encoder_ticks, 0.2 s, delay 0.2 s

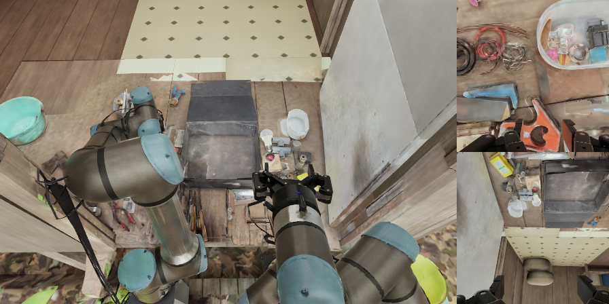R joints 129 -150 112 -102 -128 24, 146 -164 566, 86 -10 -50, 9 100 -5, 87. L joints -73 -105 -111 -54 90 -244, 542 272 76, 0 0 -100, 99 -15 0, 51. Camera -145 -39 1086, 54 1 -84, 0 -100 -1
3513,339,3320,888,587,2321,87,1221,848,783,1439,3071,-727,51

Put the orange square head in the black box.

3513,339,3320,888,587,2321,87,1222,812,767,1492,3071,-726,50
